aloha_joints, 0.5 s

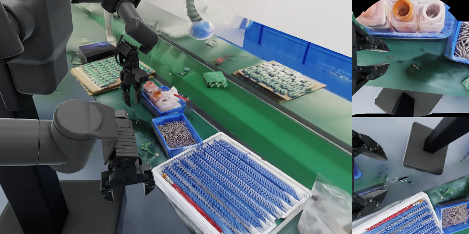R joints -106 -99 123 -120 -7 2 70, 295 -352 150, -8 30 -95, 96 27 0, 79. L joints -57 68 -85 -131 102 74 42, 205 245 43, 0 -1 -100, -81 -58 0, 34. Camera 415 -842 736, -1 82 -58, 100 2 1
[-0.993, 1.186, -1.476, -2.288, 1.787, 1.294, 0.736, 0.32, -1.844, -1.735, 2.150, -2.095, -0.128, 0.040, 1.223, 0.73]

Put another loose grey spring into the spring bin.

[-0.962, 1.154, -1.497, -2.255, 1.727, 1.270, 0.726, 0.20, -1.844, -1.735, 2.150, -2.095, -0.128, 0.040, 1.223, 0.74]
